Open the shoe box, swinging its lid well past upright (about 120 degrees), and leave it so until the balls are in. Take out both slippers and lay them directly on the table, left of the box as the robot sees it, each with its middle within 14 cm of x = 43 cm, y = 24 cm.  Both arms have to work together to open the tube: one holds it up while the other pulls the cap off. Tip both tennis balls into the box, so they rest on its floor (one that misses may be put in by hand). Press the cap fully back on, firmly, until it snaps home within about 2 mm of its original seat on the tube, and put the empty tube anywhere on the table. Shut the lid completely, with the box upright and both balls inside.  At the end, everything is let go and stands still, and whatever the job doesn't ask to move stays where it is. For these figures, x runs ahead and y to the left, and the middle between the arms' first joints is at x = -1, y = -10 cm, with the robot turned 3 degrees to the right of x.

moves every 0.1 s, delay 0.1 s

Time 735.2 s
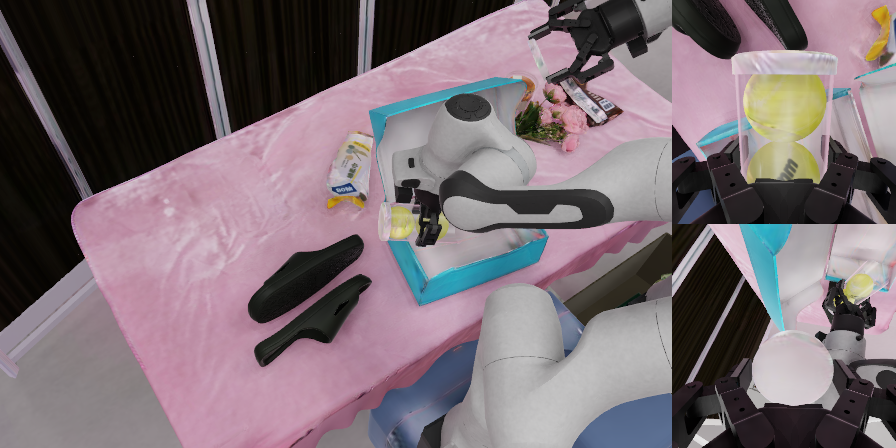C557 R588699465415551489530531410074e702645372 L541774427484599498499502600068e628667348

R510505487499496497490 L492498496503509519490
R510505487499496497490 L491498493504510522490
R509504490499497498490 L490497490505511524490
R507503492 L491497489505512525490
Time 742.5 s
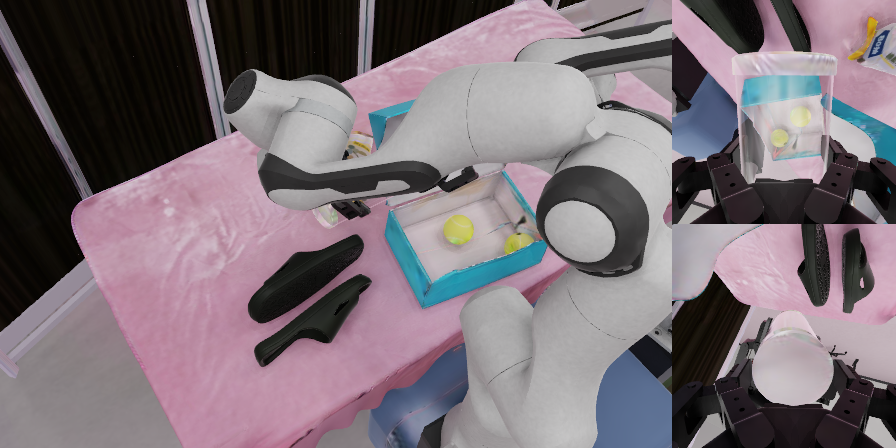C557 R531719421416553486534530411074e673637389 L513738420552585509483500599068e575640354

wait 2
R498502501
R496504502
R494505502
R493506501
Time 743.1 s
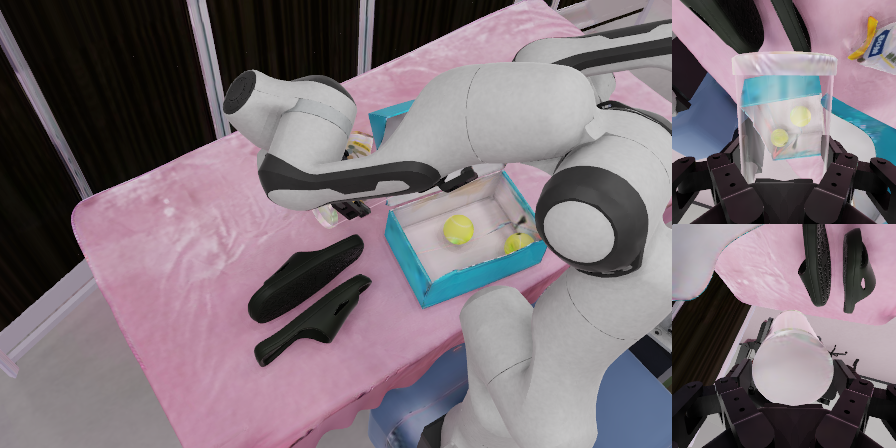C557 R530719421416553486534530411074e672637390 L513738420552585509483500599068e575640354

R492505501
R492505500
R492504498
R492504497
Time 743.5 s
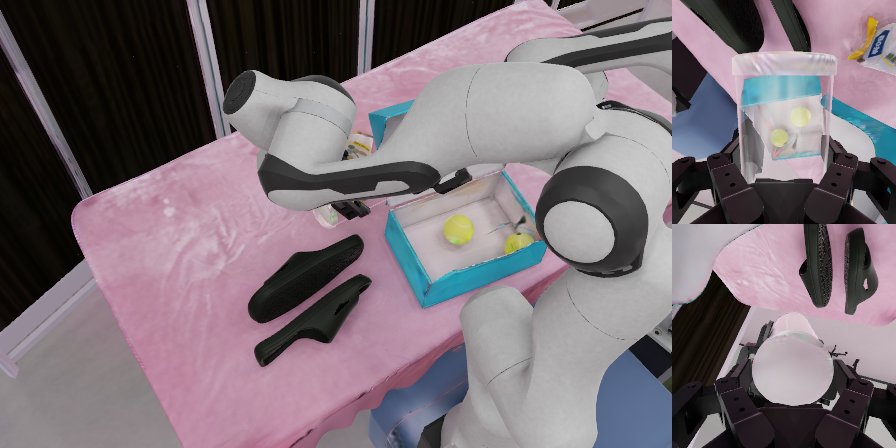C557 R528721421416553486534530411074e669637391 L513737420552585509483500598068e575640354

R492505498 L505497501500500499490
R492505498 L510494501500500497490
R491506498 L516490502500500495490
R490507498 L522487503501500493490
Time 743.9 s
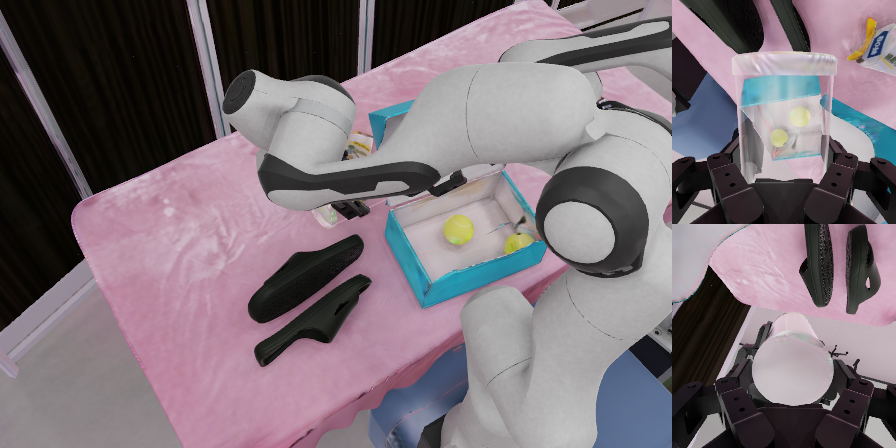C557 R526721420416552486533530411074e668637392 L513737420552585510482500598068e575640354

R488509498 L529483505501501491490
R487512498 L533481507502501490490
R486514498 L539479508502501489490
R484516498 L544477508502501487490
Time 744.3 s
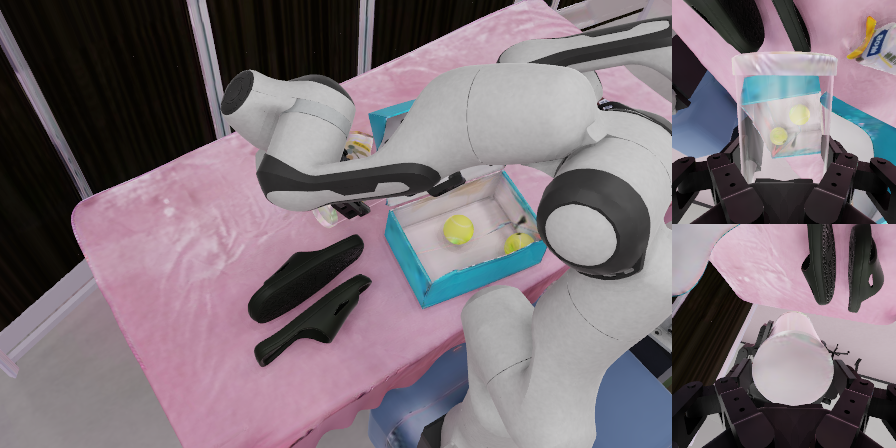C557 R526720420415551487533531411074e667637392 L513736419552585510482499598068e575640353

R484517498 L546477509502501486490
R484519498498499498490 L548477509501502486490
R485519498497499497490 L548478509501502486490
R485520498497499497490 L548479509501502487490
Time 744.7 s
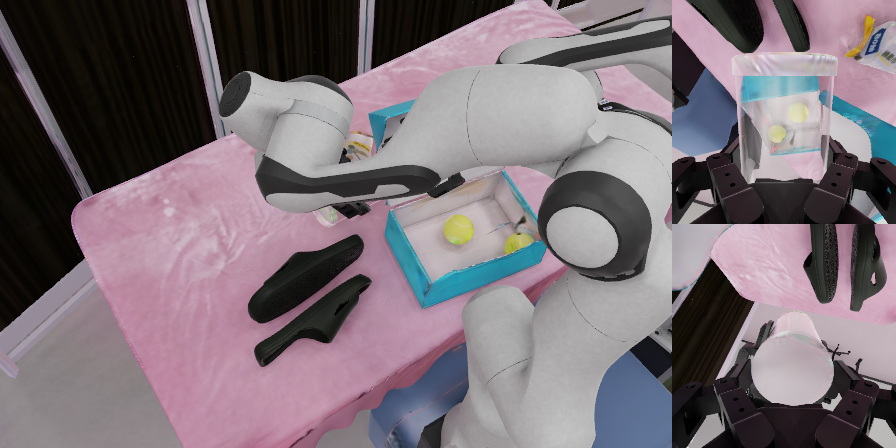C557 R525720420415551487533532411075e667637392 L513735419553584512481499598068e575639353

R485520498497499497490 L547479509501503487490
R485520498497499497490 L547479509501503487490
R488519499497499497490 L540484508500503490490
R490517499497499497490 L533488507500503492490
R490517499497499497490 L533489507500503492490
R493516500497499497490 L528492506499503494490
R494515500497499497490 L523495505499503495490
R495514500497499497490 L520497504499503496490
R496514500497499497490 L519497504499503496490
R497513500497499497490 L517499504499502497490
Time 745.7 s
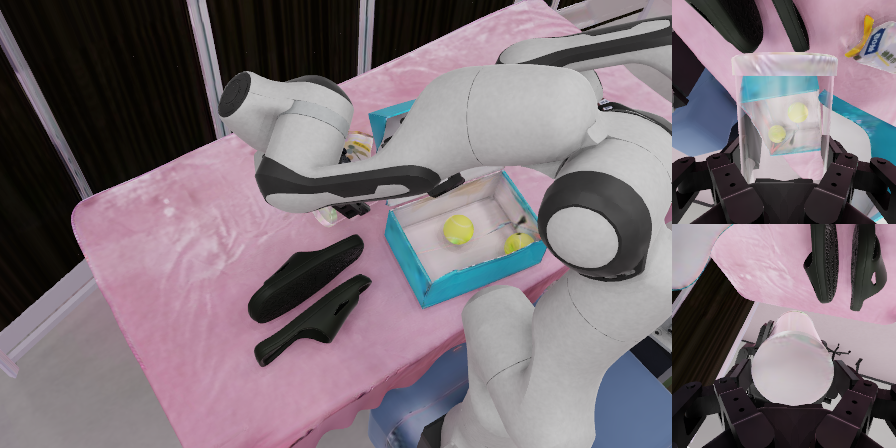C557 R525720420415551487533532411074e667637392 L513735419553584512481498598068e575639353

R498512500497499497490 L515500504498502498490
R499512501497499497490 L513502503498502498490
R499511501497499497490 L512502503498502498490
R500510500497499497490 L510503502498501499490
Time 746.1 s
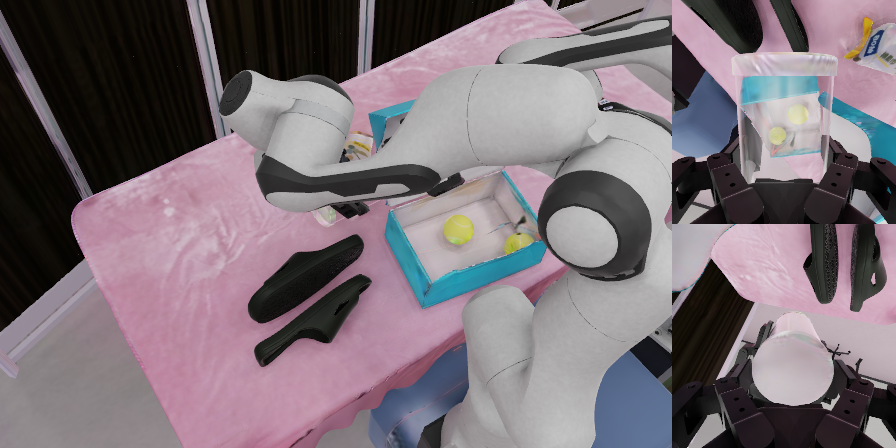C557 R525720420415551487533532411074e667637392 L512736420552585511482498598068e575640353

R500508500497499497490 L508503502
R500508500498499497490 L508503502
R500508500498499497490 L508503502
R500507500498499497490 L508502502
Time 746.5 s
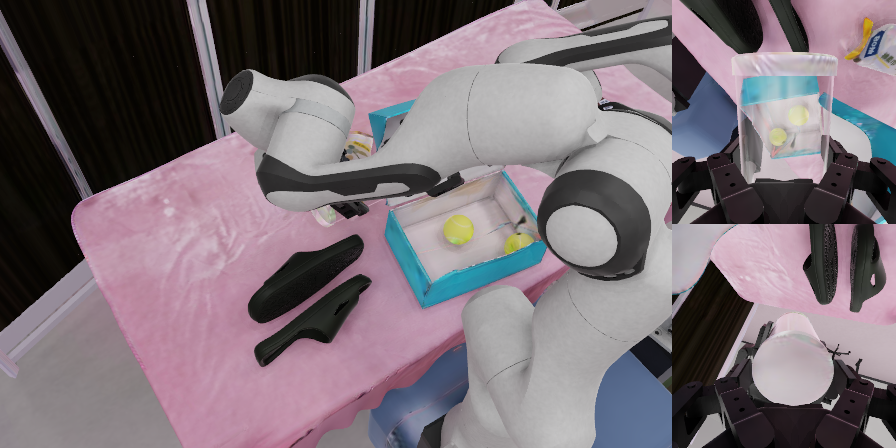C557 R525720420415551487533532411074e667637392 L512736420552585511482499598068e575640353

R500507500498499498490 L508502502
R500507500498499498490 L508502502
R500507500498499498490 L508502502
R500507500498499498490 L508502502
R500507500498499498490 L508502502
R500507500498499498514 L508502502
R500507500498499498512 L508502502
R500507500498499498512 L508502502
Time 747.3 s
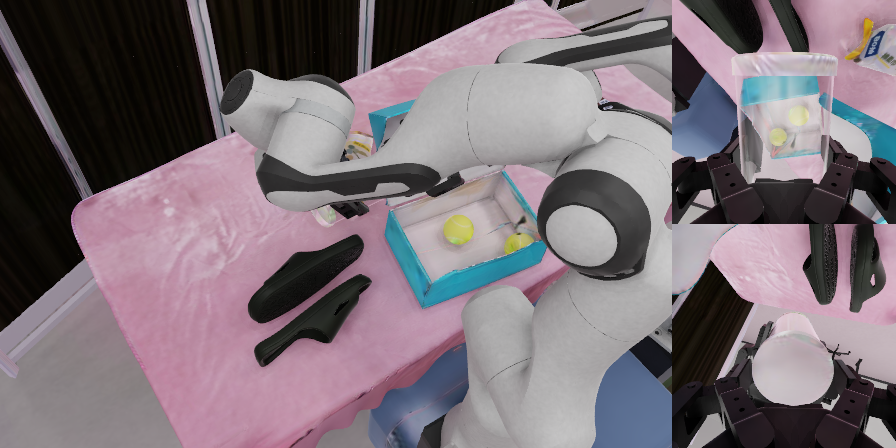C557 R525721420415551487533532411077e667637392 L513736420552585510482499598068e575640353

R500507500498499498508 L507502502
R500503500 L503502501
hold
R500495501 L498499499
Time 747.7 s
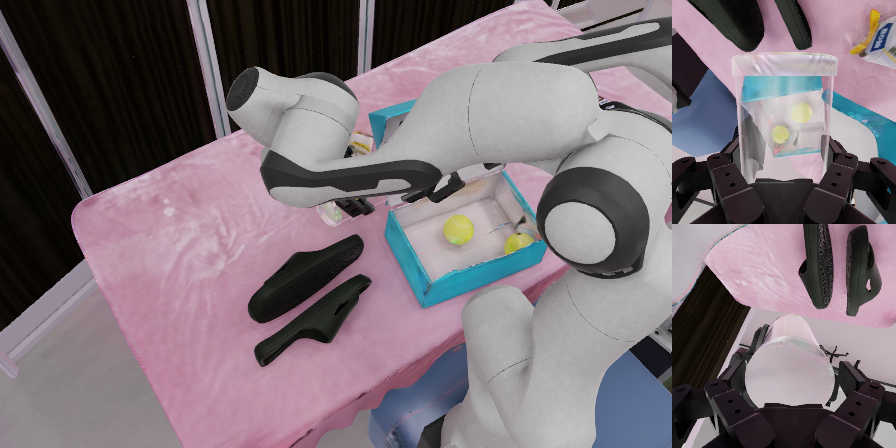C557 R525724420416553486534530411085e665637393 L515737420553584508483501599068e575640354

R501495501 L498499499
R502496500
R503497500 L500499501
R503498499 L501499502
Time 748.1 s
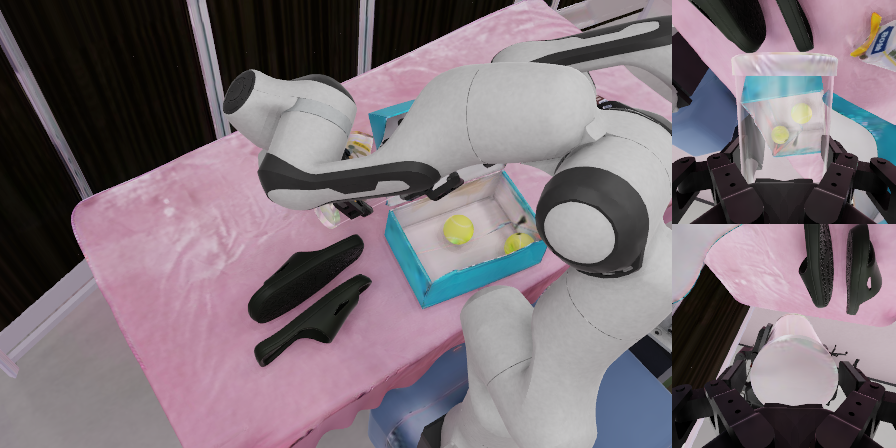C557 R525723420416553486534529411085e665637393 L514737420553584509482501598068e575640354

R513492501 L496502500
R522486503 L491505499
R535480505501498499500 L481511499500502503490
R546476506503496498500 L473516500501503504490
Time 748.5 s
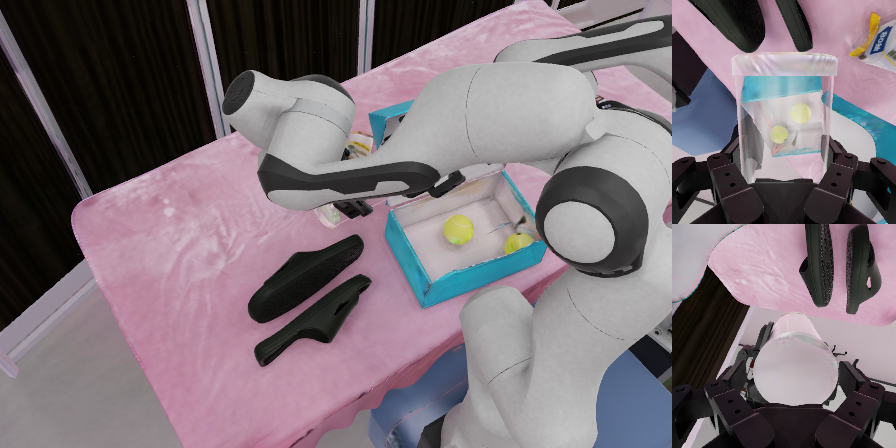C557 R527720422417553485535529411085e669637391 L513737420553585510481501598068e573640354

R542480504503496498500 L475516500501504503490
R538485502505493496500 L470518508502509503490
R532492500507489494500 L465520515503514505490
R525496500508488494500 L465519520504516505490
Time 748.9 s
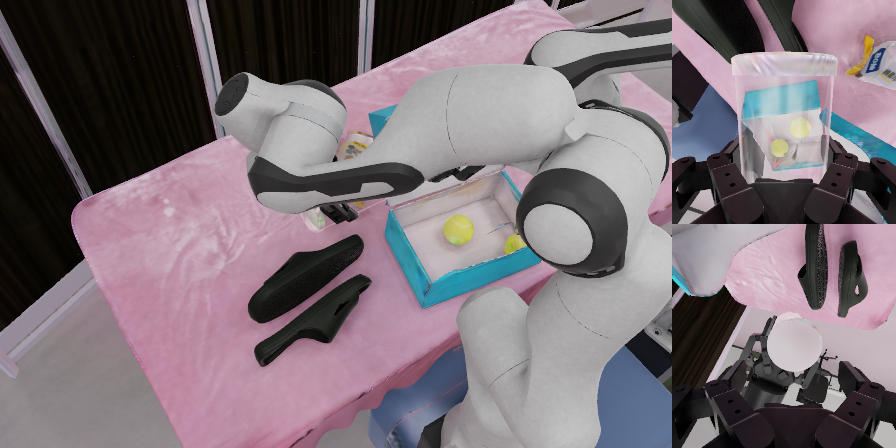C557 R537714423420558481543532416085e678637387 L505742419547588505487501599068e565639352

R522497503508488493500 L463518526506516504490
R521497504509487493500 L462519529506516504490
R520497504508488494500 L464519529506514503490
R519495504508487494500 L465522532506515503490
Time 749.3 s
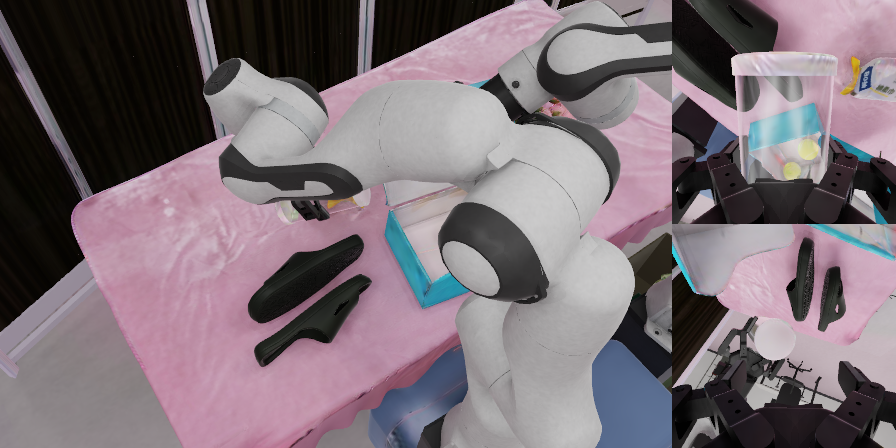C557 R542714425429566476557535426085e682638385 L494746424540592500504498600068e547641345

R519493504509486494500 L465525533506516504490
R516491504508487494500 L467525531505515504490
R514490506509487494500 L466527531504515505490
R513490507509486494500 L464529530504516507490e452530513
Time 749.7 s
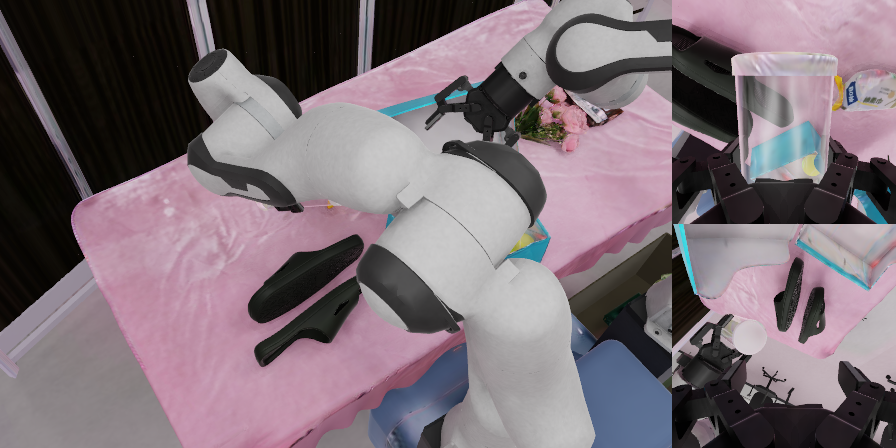C557 R548714426438574473570536438085e683638384 L484750431535594499520493598068e529646342

R511490506508487495500 L468527527503515507490e462526515
R510491508509486495500 L467530527504517507490
R510491510510484494500 L466533526504519508490
R508492509509485495500 L470531523503517507490
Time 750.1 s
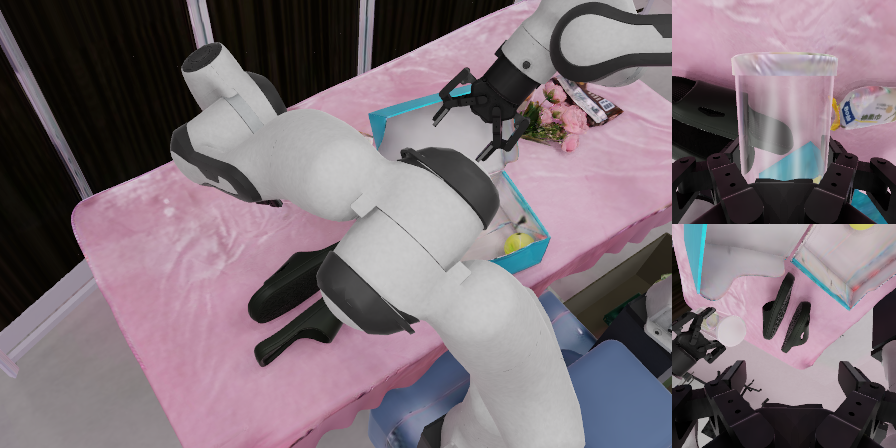C557 R553712429448581473580535451085e683638383 L475756437527596498534493594068e520652344

R505493510508485496500 L471535523503517507490
R503495512509483496500 L470540524504518508490
R501497512508483496500 L470540524504518508490
R499498513508483495500 L472545523504518508490
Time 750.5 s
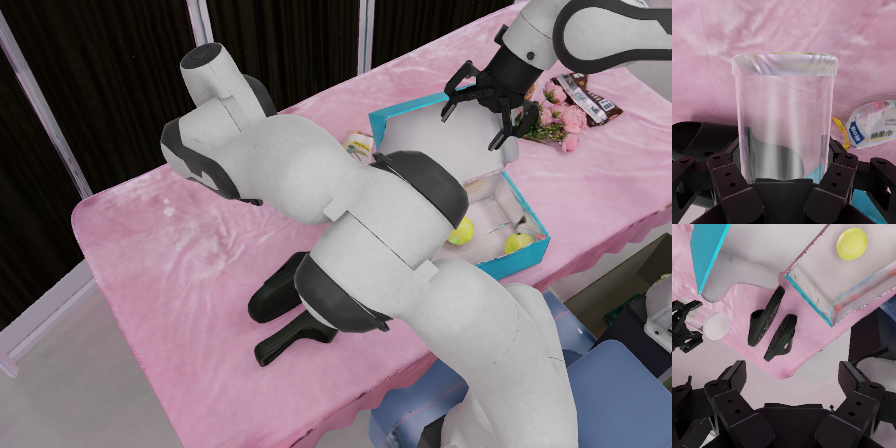C557 R557711432457587475587533464085e682638384 L467763442519598497548493587068e513658348

R497498515508482494500 L472549523503519508490
R496498514508483494500 L475547521503518508490e481528522
R495498515508482494500 L477550521503519508490e482528523
R494499516508481494500 L477551520503520509490
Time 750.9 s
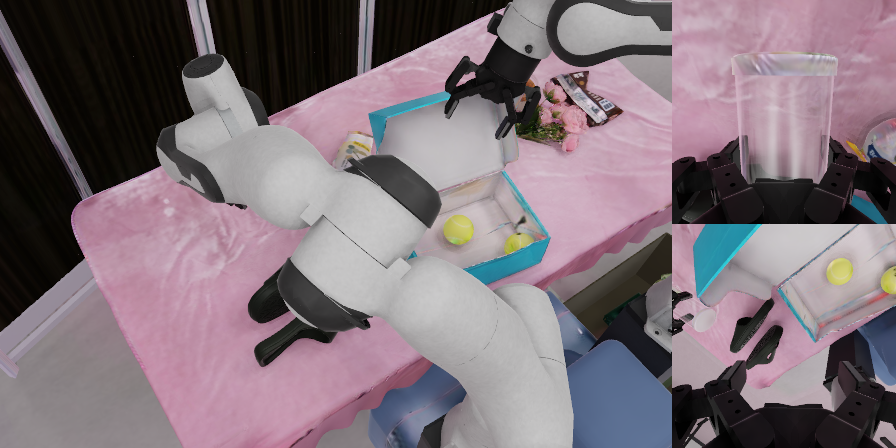C557 R559711436468592478594528479085e679637386 L459774446512599498561494579068e508665351

R494499515507482495500 L479548518503519509490
R493499516507481495500 L482550518503517508490
R493499516507481494500 L483552517503516507490
R493499515507482494500 L485551515502515507490
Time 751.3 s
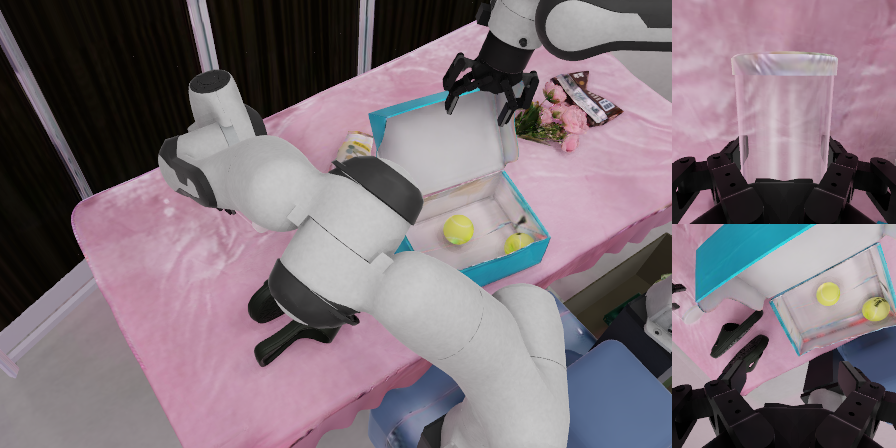C557 R561711441478596483598521495085e676637389 L454785449504600500572498569068e504671355

R492499516507481494500 L490549513501512505490
R492499515507481494500 L495544512501508503490
R491500514507482494500 L498539511501506502490
R490500508504486497500 L498529510500505503490e497515516
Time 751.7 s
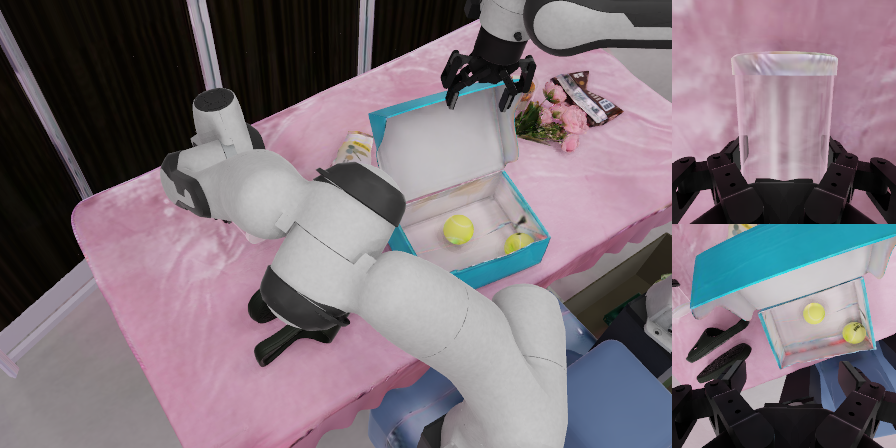C557 R562711447488599489599513510085e672637392 L452795450502600501576498565068e501676357

R490500507504486497500 L498521508500505503490e499510514
R492500507504485496500 L499515508500505503490
R493499508504485496500 L501511508500505502490
R491499507504486496500 L501510507500505502490
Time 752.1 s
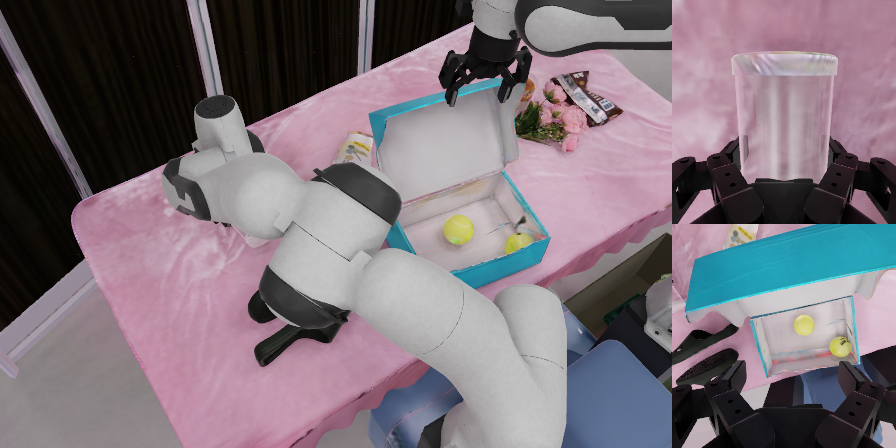C557 R562711450494600494598507520085e670637394 L451798451501600501576499565068e501678359

R490499505502488497500 L501511506500505502490
R490500505502488497500 L502510505500504501490
R491500506502487497500 L501508504
R491500505502488497500 L500506502
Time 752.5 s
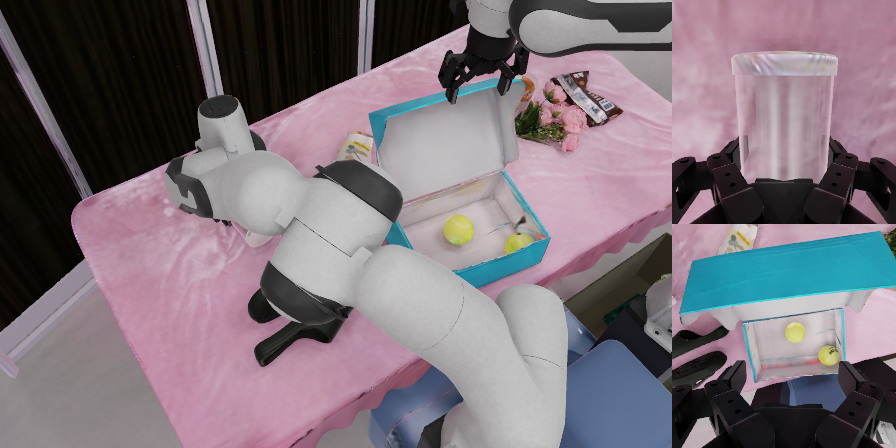C557 R563711453498600499596502527085e668637395 L452800452500600501579500562068e501679360

R490500502501490498500 L498503501
R490500499500492499500 L497501500
R490500497499493500500
R490500497499493501500
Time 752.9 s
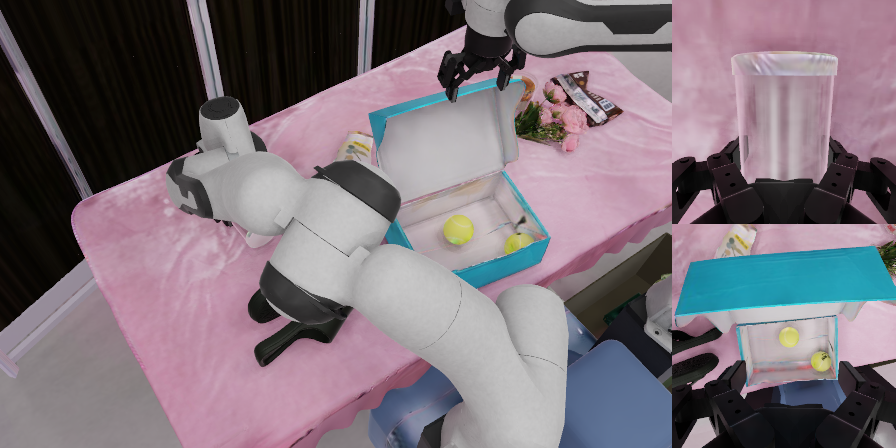C557 R563711454500600501595499530085e667637396 L451801452500600501579500561068e500680361

R490500497498494501500
R491500497498495501500
R493501498498497500500 L502499499
R496501498 L502499499
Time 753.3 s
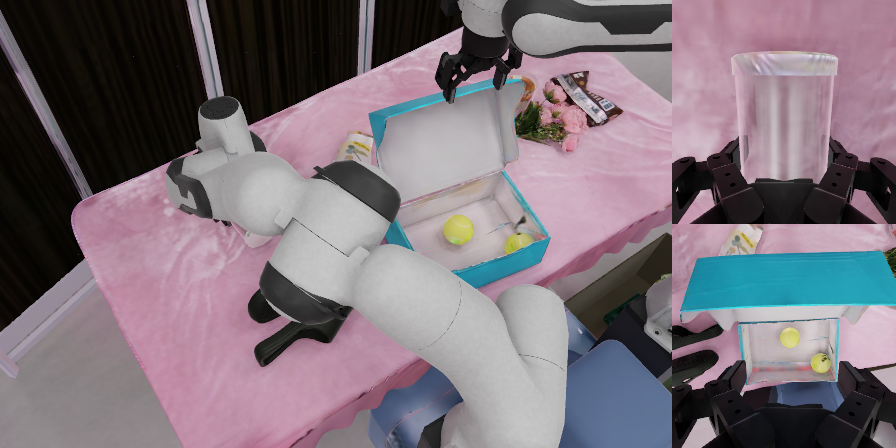C557 R561710454500600501594500535085e666637397 L451801453500600501579500561068e500680361

R498500498 L502499499
R499500498 L502499499
R500499498 L502499499
R501499497 L502499499
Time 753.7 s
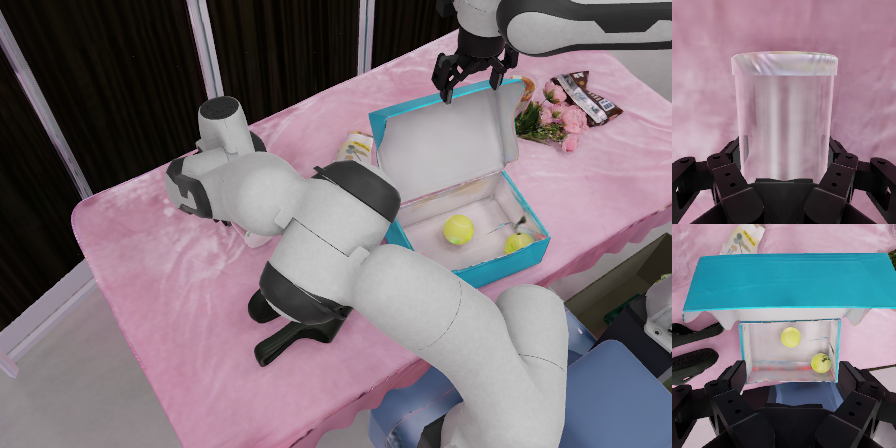C557 R560711454501600500593499536085e665637398 L451801453500600501579500561068e500680361

R501499497 L502499499
R500499497 L502499499
R500499497 L502499499
R501499498 L502499499
L501499499
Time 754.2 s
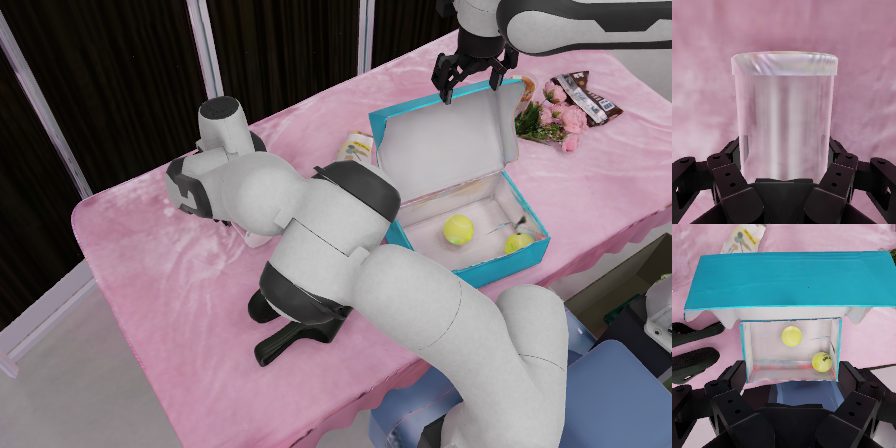C557 R560711454500600499593500536085e665637398 L451801453500600501579500561068e500680361

L501500498
L501500498
L501500498
hold
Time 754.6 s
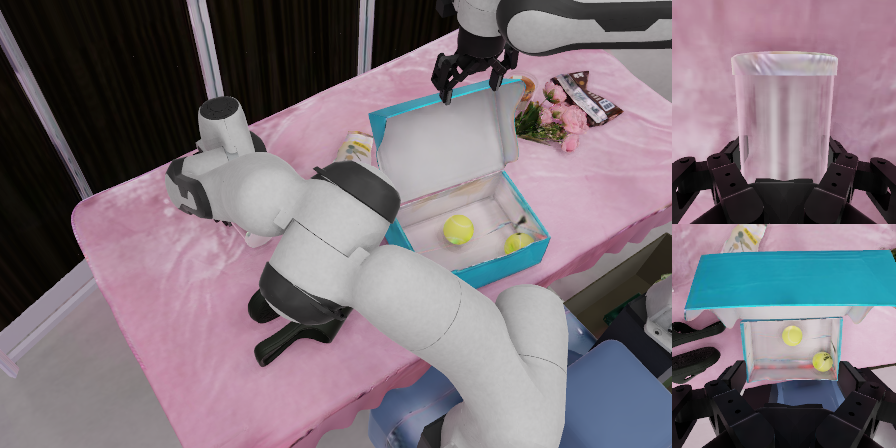C557 R560711453500600499593500536085e665637398 L451801452500600501579499561068e500680360

hold
hold
hold
hold
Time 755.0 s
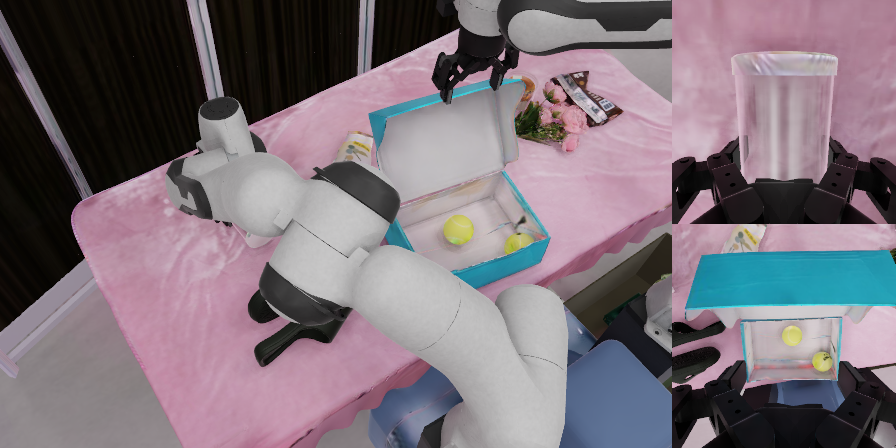C557 R560710453500600499593500535085e665637397 L451801452500600501579499561068e500680360

hold
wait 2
R496505510500500500460 L500499500500500501517
R492508520500500500460 L500499500500500501517
R486511533500500501460 L500499500500499501517
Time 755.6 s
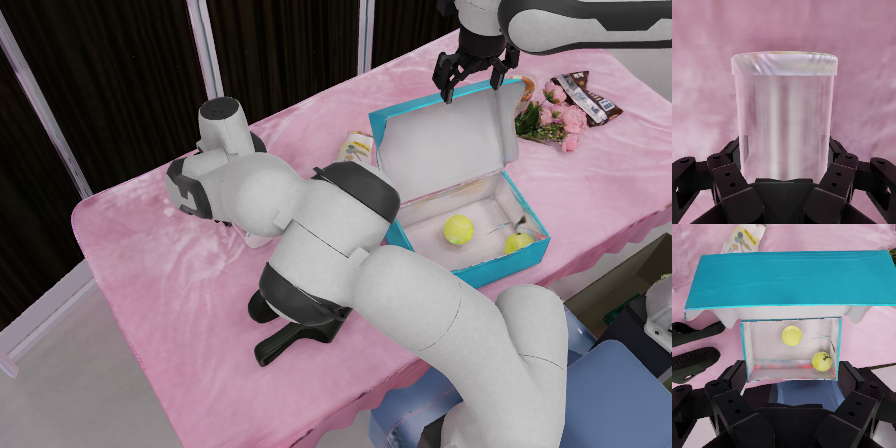C557 R561710454500600499594500535069e665637398 L451801452500600501579500561073e500679360

R479515543501499501460 L500499500500499500512
R473517551501499500460
R475514541501499500460
R474514543501499499468
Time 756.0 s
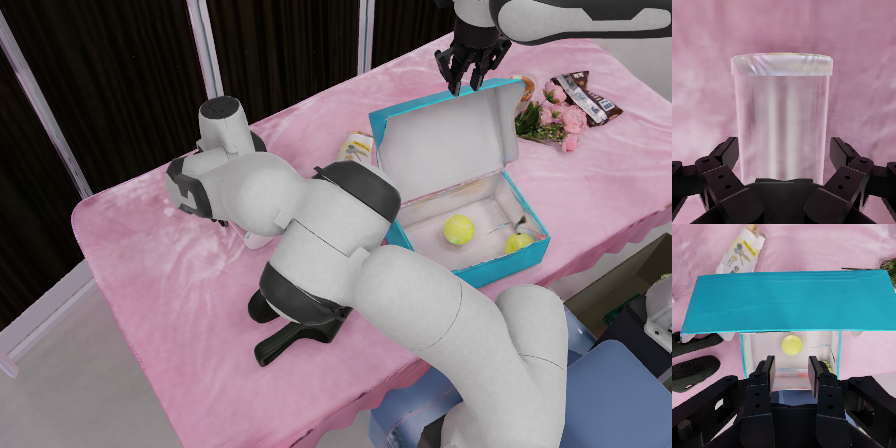C557 R558714464499600497594502535017e661638403 L451800452500600501579500561085e500679360

R473514546502498499484
R472514552503498499495
R477511544504498498500
R477516545504499498500 L500497500
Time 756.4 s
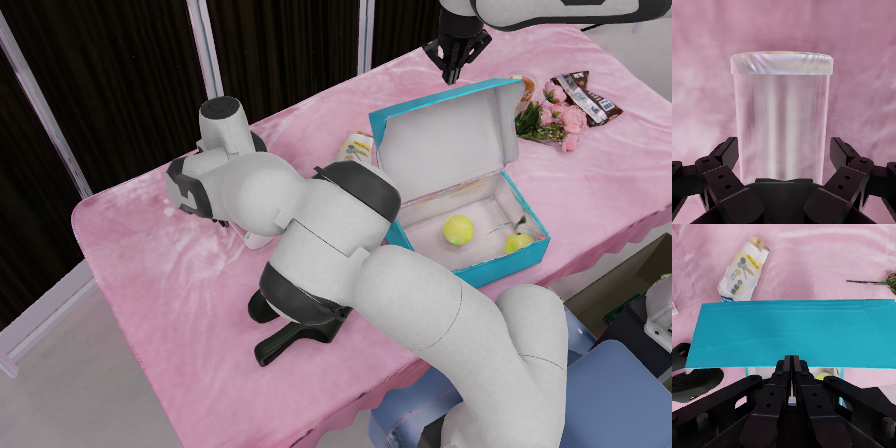C557 R553717473498600496594503535002e654641410 L451800452500600501579500561085e501679360

R477520546504499498500 L500493500
R476523549504498498499 L500489500
R480519541504498498499 L501489500
R482527537504499498499 L502484499
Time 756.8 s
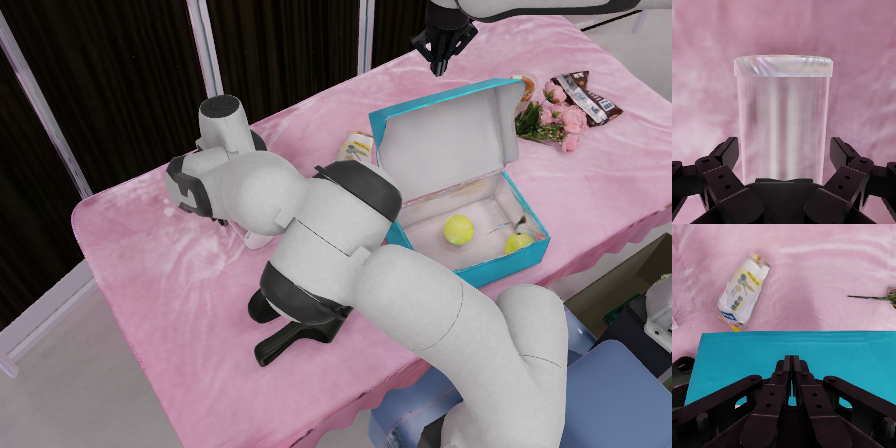C557 R549722482498600495593503535002e648644417 L450799453499600501579501561085e501678360

R483535534504499498499 L503479499
R484542533505499498499 L503474499
R487548526505498498499 L504467498
R490552519505498498499 L506463496
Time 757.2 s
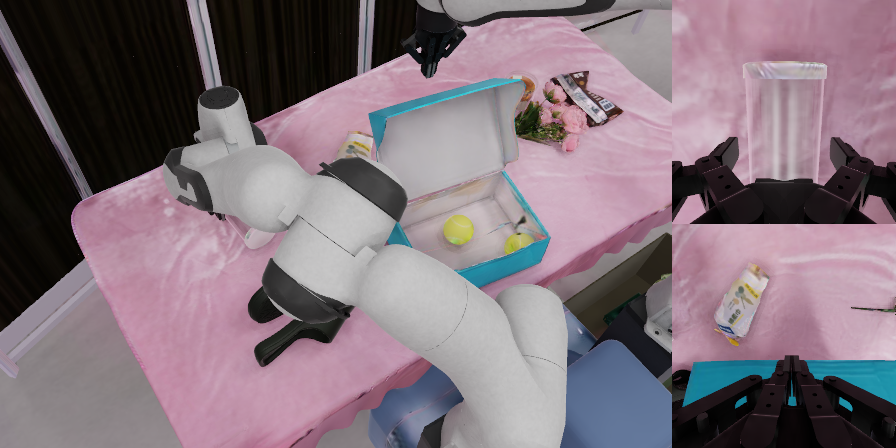C557 R546731488498600496594503535002e644647422 L450792453498600501579501562085e503675359

R493548513504498498499 L506465495
R502534496504498498499 L508461493
R509520482505498498499 L509458492e520472491
R511508476505498498499 L509460492500502498500e520473492
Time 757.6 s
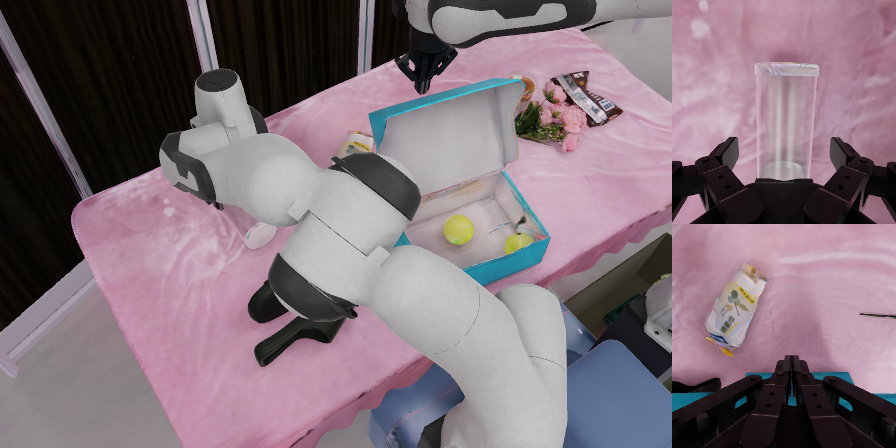C557 R545743488499600495594503535002e642649424 L451781452498600501577501563085e506669357

R514495467505498498499 L508465492500503498500
R516486462505499499499 L508471493500503498500
R518482459505500499499 L508476494501503498500
R519483455505501499499 L506486496501503497500
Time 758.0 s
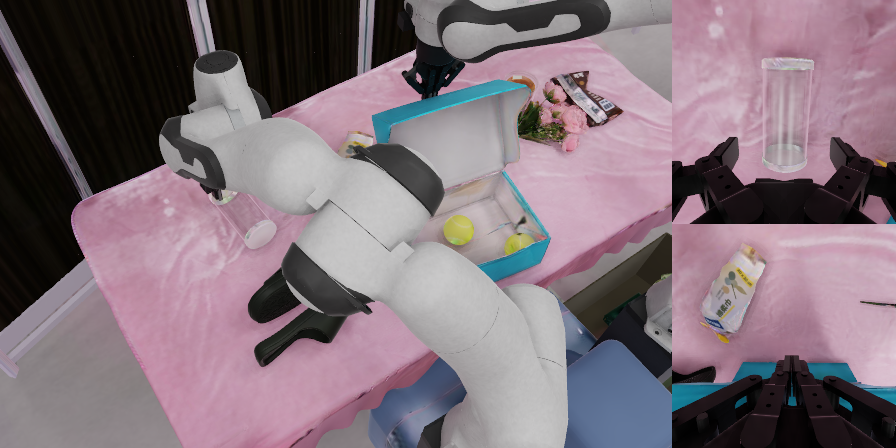C557 R549740479499600496592502538002e647645418 L452771450497600500578503563085e511663355

R520486453504502499499 L505493497501503497500
R520488453503502500499 L504497499501502497500
R520493452502502500499 L504499501501502497500
R519497452 L504499501501502497500
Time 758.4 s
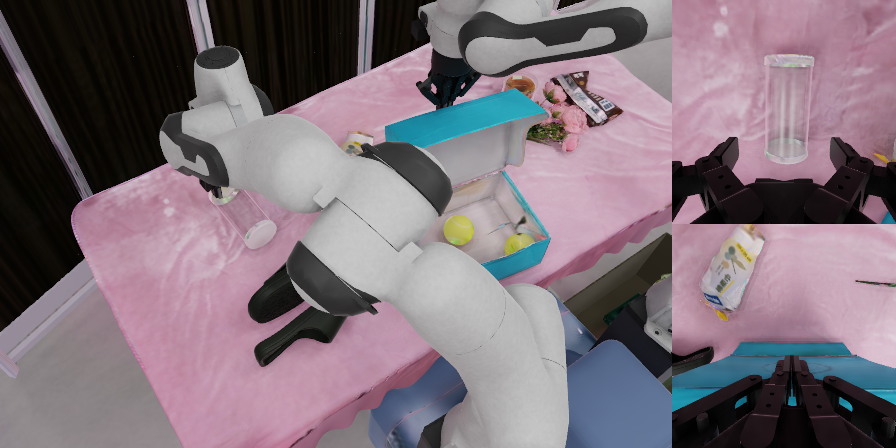C557 R555735466500600498592500539002e654640409 L453770449497600499578503563085e512662354

R519500452502503501499 L504499502501502497500
R518505452502503501499 L502498501501502497500
R518509452502502501499 L501498501
R517512453502502501499
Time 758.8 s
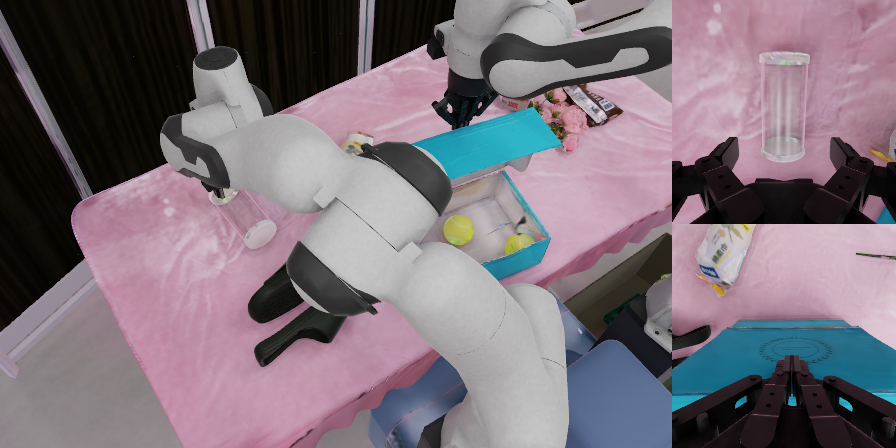C557 R561735452501600498592500538002e662638400 L454770449499600500579500562085e512661354

R516517454502502501499 L499499501
R515521456502502502499 L499499501
R515523458502502502499 L499499502
R514527460502502502499 L499499501
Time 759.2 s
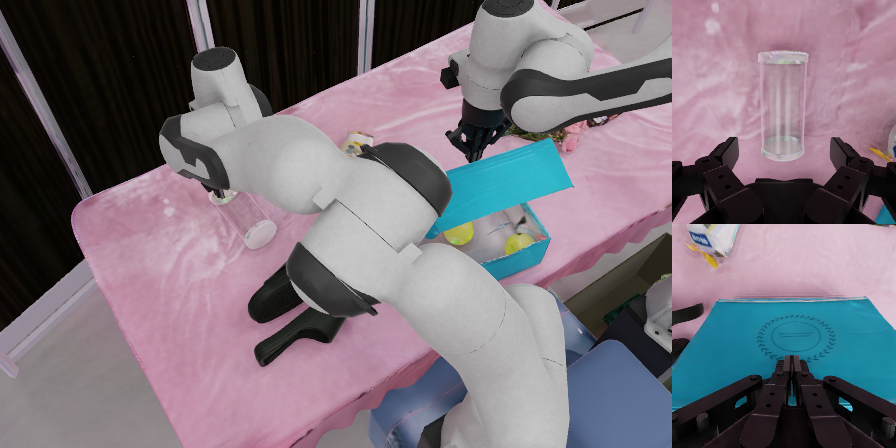C557 R566741439501600498592500539002e667637394 L454769449500600500579500561085e512661354

R513529462502502502499
R512531463502502502499
R510534466502502502499
R509536469502502502499
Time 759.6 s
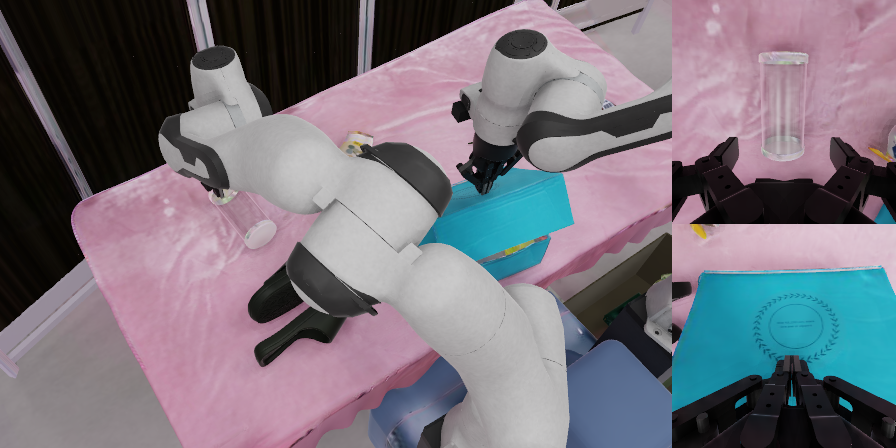C557 R571750429501600498592499538002e670637390 L454769449500600500579500561085e512661354

R508538471501502502499
R507539472
R505540472
R502539475
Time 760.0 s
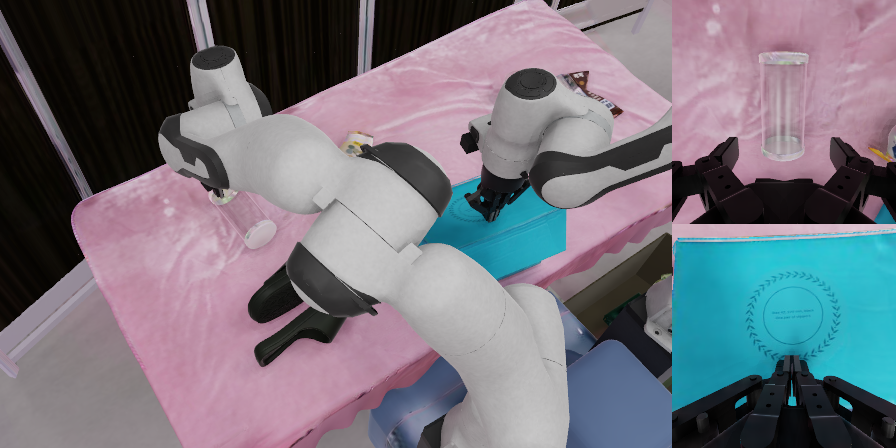C557 R576761422501600499593500538002e670637389 L454769449500600500579500561085e512661354

R498539477
R495535482
R493532486
R491526490
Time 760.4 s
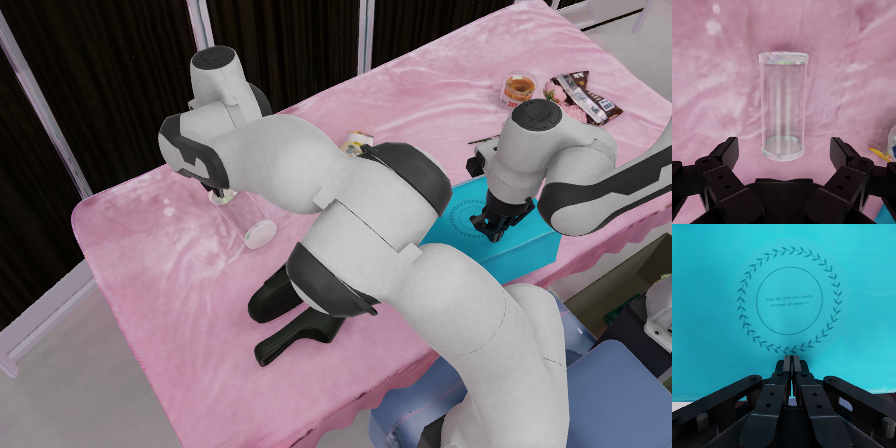C557 R578770418500600499593500537002e667637391 L454769449500600500579500561085e512661354

R490521492
R490515493
R490510494
R490493496501500500540
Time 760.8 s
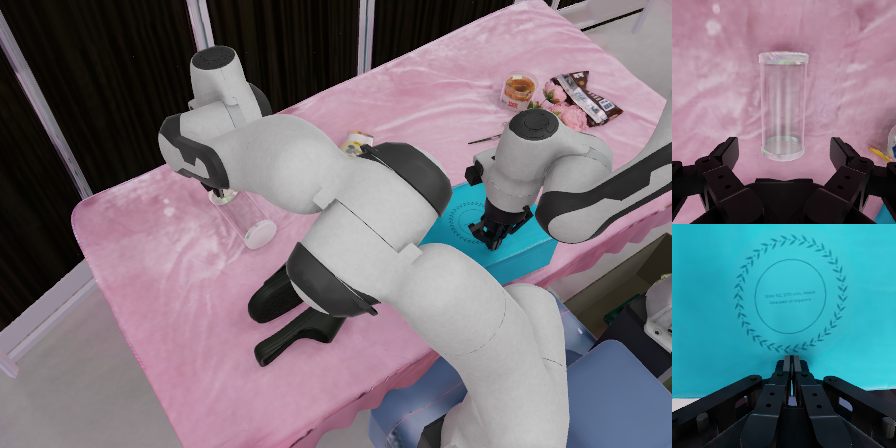C557 R578774417500600498593500537002e665637392 L454769449500600500579500561085e512661354

R490478497501500500540
R490466498501500500540
R489454501501500501540
R489448504501500501540
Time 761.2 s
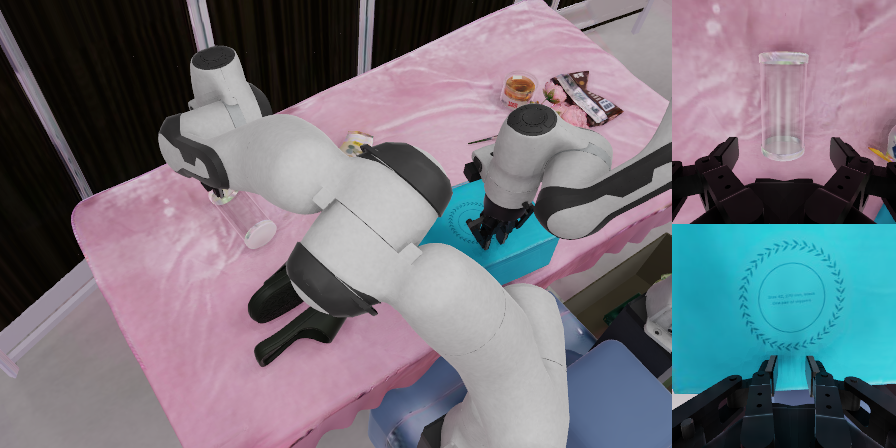C557 R577768418501600499593499537040e668637390 L454769449500600500579500561085e512661354

R490449505501500502540
R492461503500499501532
R493468502499499501519
R493475501499499501507
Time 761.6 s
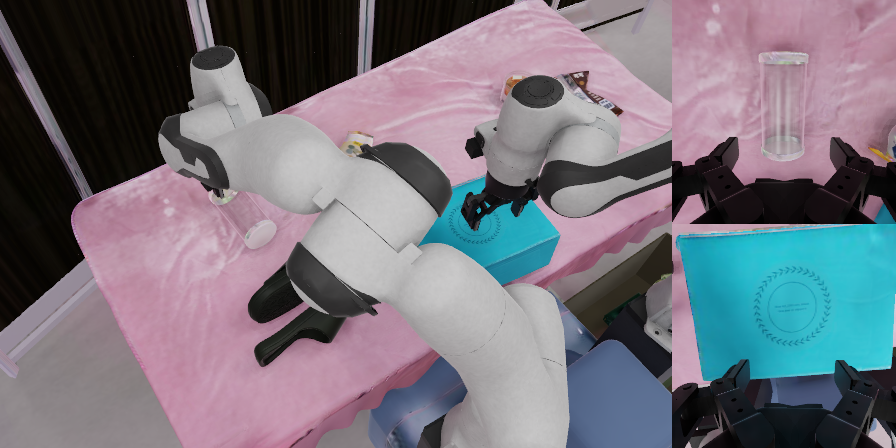C557 R576755420500600501594500535085e674637386 L454769449500600500579500561085e512662354

R493478500
R493479500
R493481499
R493483499
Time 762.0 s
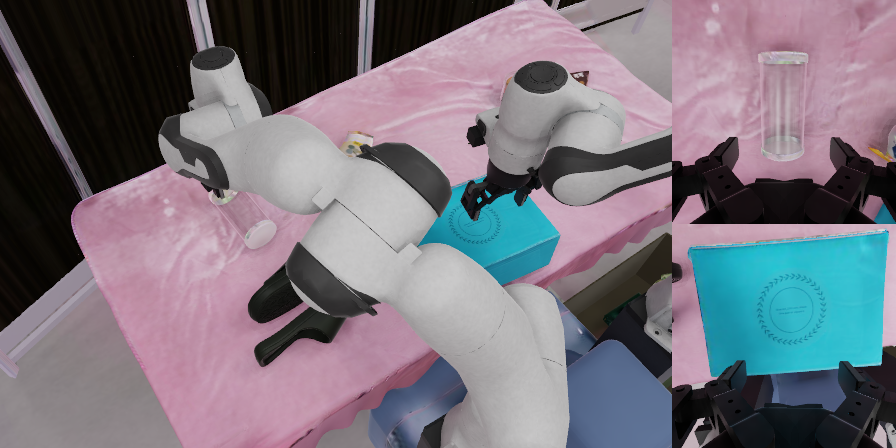C557 R575750421500600501594500535085e676637385 L454769449500600500579500562085e512662354

R494484499
R494485499
R494485499
R494486499
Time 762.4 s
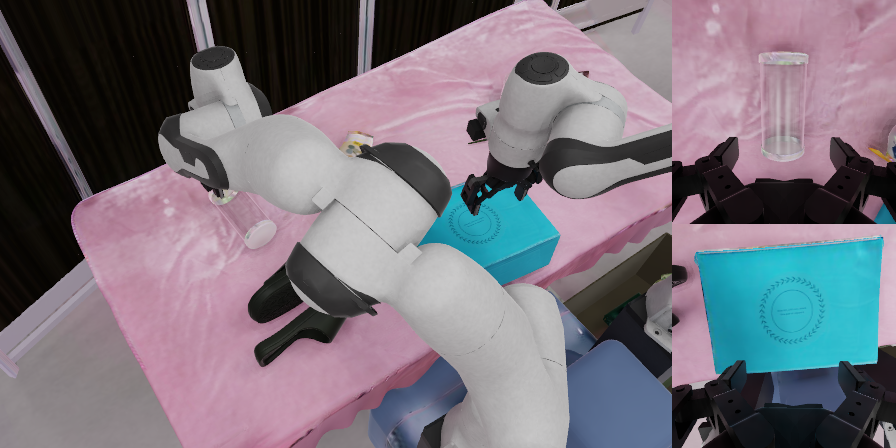C557 R575747422500600500594500535085e678637384 L453769449500600500579500562085e512662354

R495489499
R495491498
R496493498
R496494498
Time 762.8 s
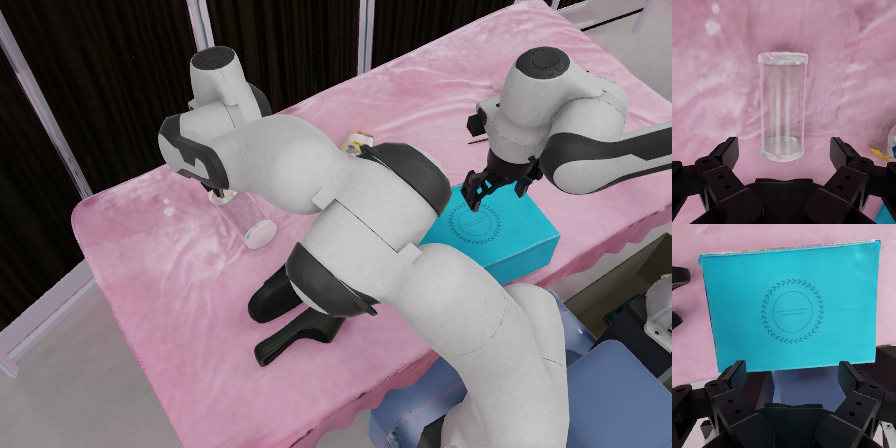C557 R574746422500600500594500535085e678637384 L454769449500600501579500561085e512662354

R496494498
R495494498
R496495497
R496497497
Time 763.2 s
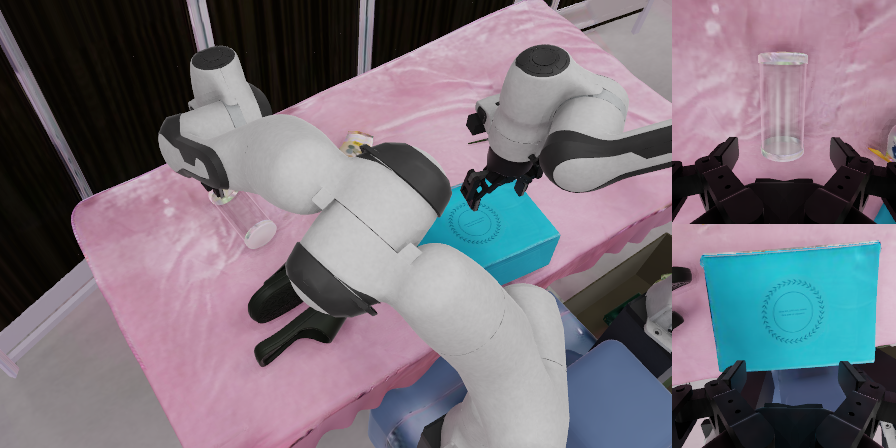C557 R574745422500600500593500536085e678637384 L454769449500600501579500561085e512662354

R498499498
hold
hold
hold
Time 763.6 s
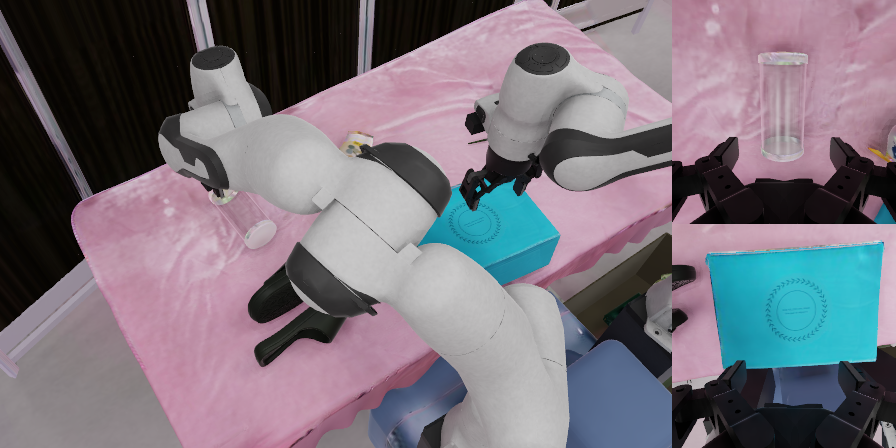C557 R573744421499600500593501536085e678637385 L454769449500600501579500561085e512662354

hold
hold
hold
hold
